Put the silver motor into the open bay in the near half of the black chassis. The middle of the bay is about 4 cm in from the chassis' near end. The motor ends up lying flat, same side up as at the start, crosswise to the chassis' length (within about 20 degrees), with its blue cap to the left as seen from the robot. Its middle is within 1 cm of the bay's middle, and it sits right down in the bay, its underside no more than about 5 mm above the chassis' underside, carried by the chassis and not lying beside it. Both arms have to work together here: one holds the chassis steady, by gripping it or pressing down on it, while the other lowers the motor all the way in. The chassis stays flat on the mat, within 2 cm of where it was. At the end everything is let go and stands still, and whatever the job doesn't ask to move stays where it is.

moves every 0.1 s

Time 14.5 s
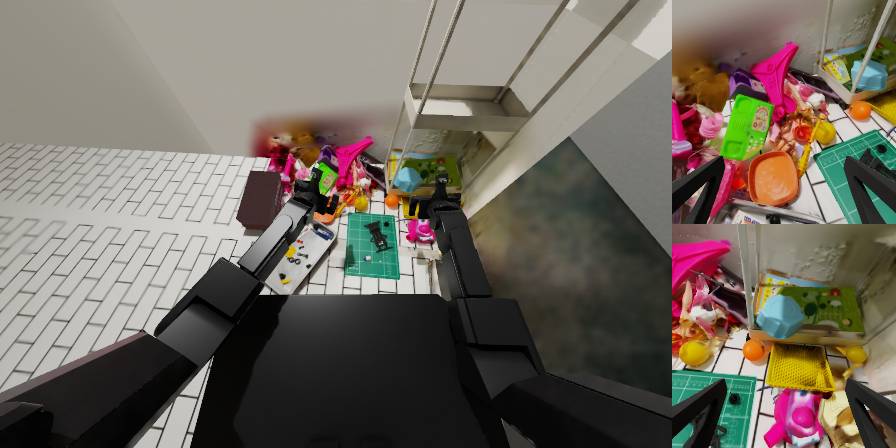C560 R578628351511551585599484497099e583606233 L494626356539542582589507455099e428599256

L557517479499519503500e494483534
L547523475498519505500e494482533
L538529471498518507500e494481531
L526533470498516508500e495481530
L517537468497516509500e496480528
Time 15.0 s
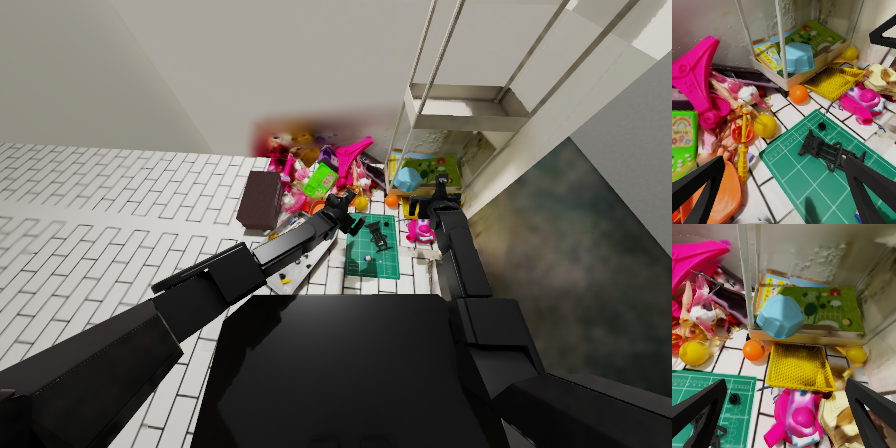C560 R578628351511551585599484497099e583606233 L517635343558546567572509431099e427592269

L505540470496514510500e496480526
L495540473496511510500e496480524
L486540475497510511500e497481522
L479539477498509512500e496482520
L472537482498507511500e496483517
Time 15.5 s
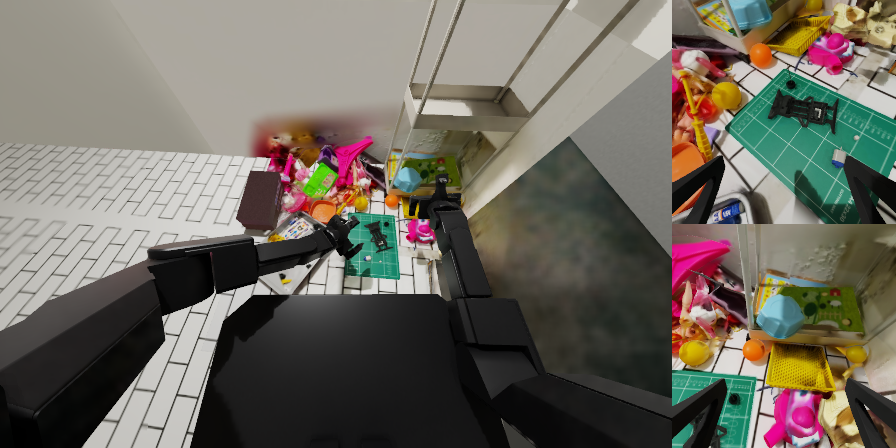C560 R578628351511551585599484497099e583606233 L517655327563559550554513417099e427583281

L470533485498506510500e496485515
L468529489498505510500e496486513
L469524492498504509500e496488511
L472518495499503508500e497490509
L476514498500502506500e497492507
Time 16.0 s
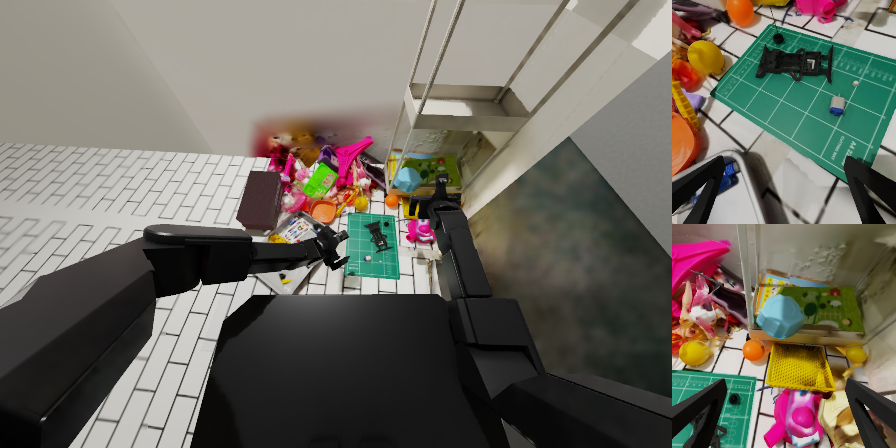C560 R578628351511551585599484497099e583606233 L506666321559568543546515413099e427578286

L483509500500501504500e497495504
L487505502500500503500e497497502
L491502503
L491502503
L492502503
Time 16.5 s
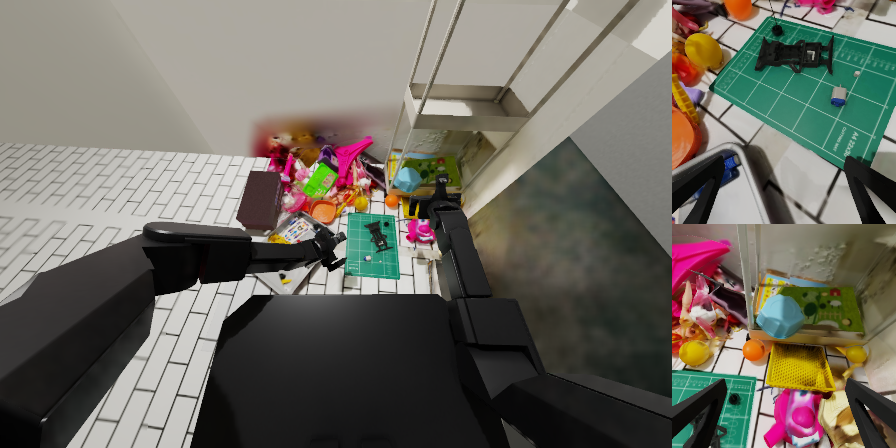C560 R578628351511551585599484497099e583606233 L504667321558569543545516412099e426577287

L492502503
L493501502
L496501501
hold
hold
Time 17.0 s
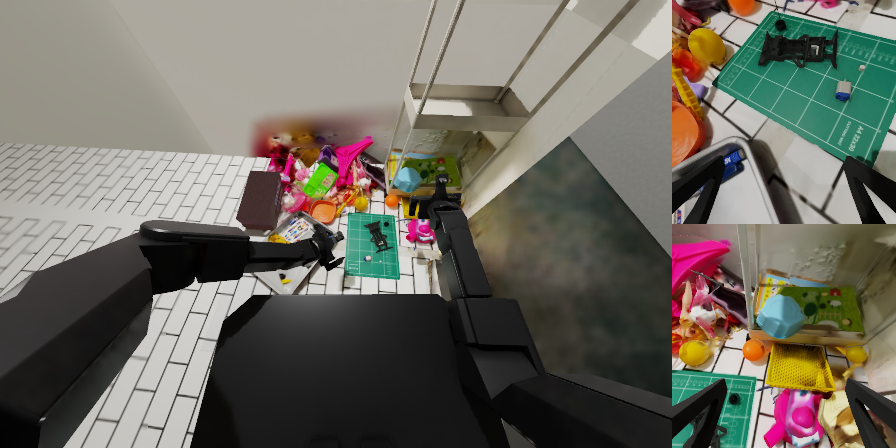C560 R578628351511551585599484497099e583606233 L502668321557570543545517412099e426576287

hold
R496502501499500501500e500500502
R486506503497498503500e501500507
R469514505494495506500e502499513
R453521507491493507500e503497521
R444524507488492507500e504495528
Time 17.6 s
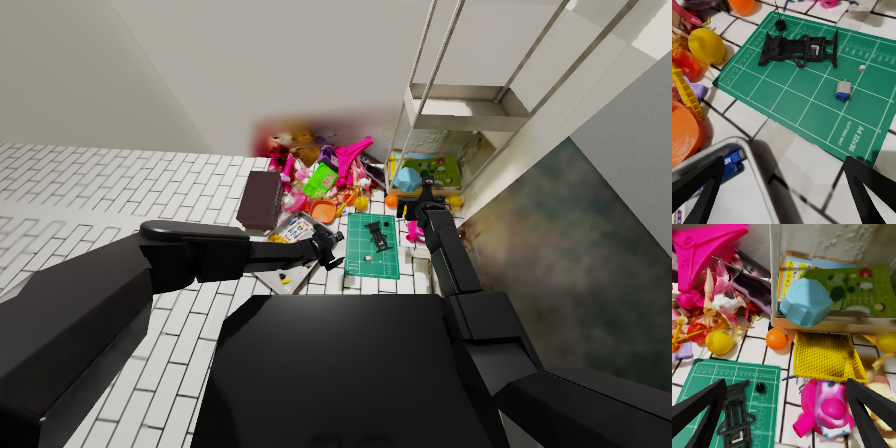C560 R565636351501561579600495502099e583606238 L502667321557570543545517412099e426576287

R438529501485490507500e504494531
R438535493482489506500e504492533
R444541484478490503500e505490535
R451544476476490500500e505488537
R460544469476490498500e504486536
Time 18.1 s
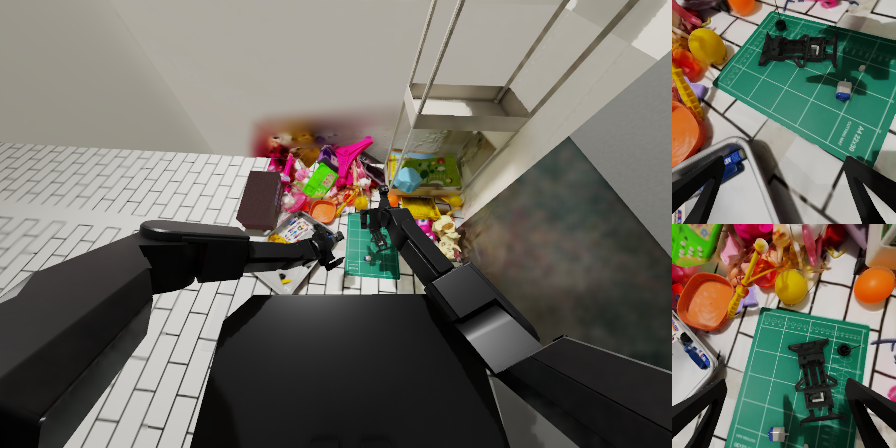C560 R536652344483583554598511515099e583602252 L502667321557570543545517412099e426576287

R474545463475492494500e503486534
R489544460475494491500e502485532
R500539461477495490500e502485530
R511533464479496488500e502486527
R520527469482498487500e502487523
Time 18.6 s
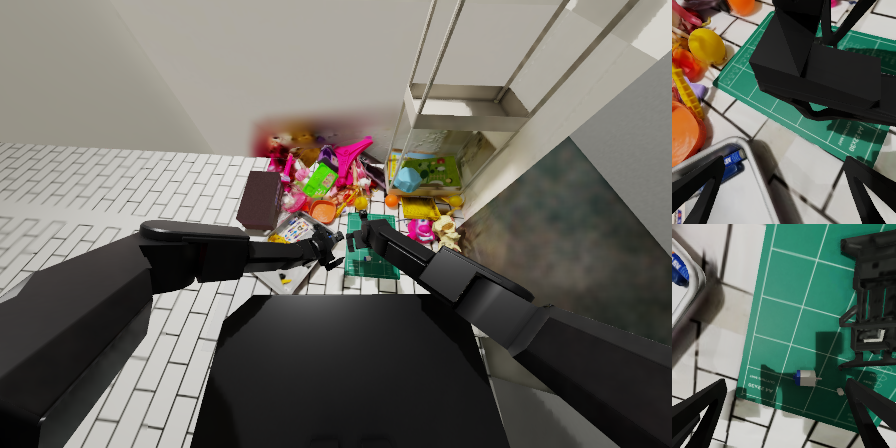C560 R527672321490599507598508519099e582595268 L502667321557570543545517412099e426576287

R522521476486499489500e502489519
R521514483490499491500e503491514
R519509492494500493500e503494509
R512504499498500496500e503497505
R509502502
